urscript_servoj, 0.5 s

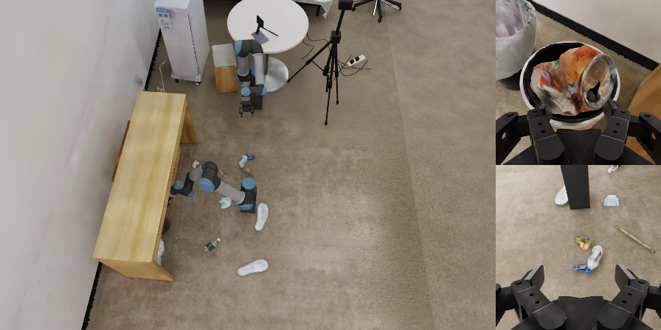R joints -262 -96 -115 -193 -91 -171, 63 -102 458, -11 71 -70, 99 3 -12, 85. L joints 175 -49 105 -186 -66 -33, 736 770 361, 61 35 -71, 57 -82 8, 60. Camera -81 1750 3136, 3 -45 -89, -100 -7 0
servoj([-4.5702, -1.6679, -2.0123, -3.3764, -1.5803, -2.9779]) # right
rq_move(1) # right
servoj([3.0491, -0.8484, 1.8321, -3.2405, -1.1490, -0.5717]) # left
rq_move(75) # left

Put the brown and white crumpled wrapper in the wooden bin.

rq_move(0) # right
servoj([3.1076, -0.6297, 1.5537, -3.2529, -1.0862, -0.4570]) # left
rq_move(191) # left
